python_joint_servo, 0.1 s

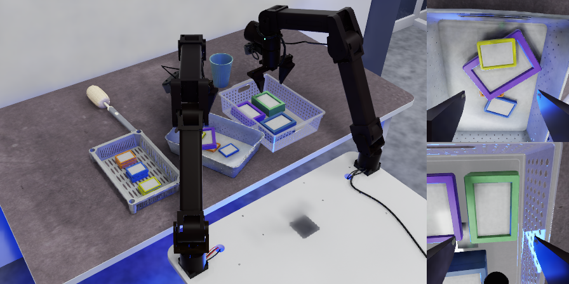R joints 10 116 103 -76 4 12, 385 -253 104, -1 -8 -100, -3 -100 8, 80. L joints -34 139 137 -89 6 -61, 370 33 101, -8 -9 -99, 45 -89 4, 74. Camera -592 658 955, 63 -44 -64, -57 -82 0
right.servo_j([0.175, 2.031, 1.791, -1.332, 0.078, 0.202])
right.gripper.move(0.080)
left.servo_j([-0.592, 2.427, 2.391, -1.559, 0.111, -1.059])
left.gripper.move(0.074)

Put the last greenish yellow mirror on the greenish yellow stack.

left.servo_j([-0.600, 2.464, 2.439, -1.592, 0.109, -1.152])
left.gripper.move(0.075)
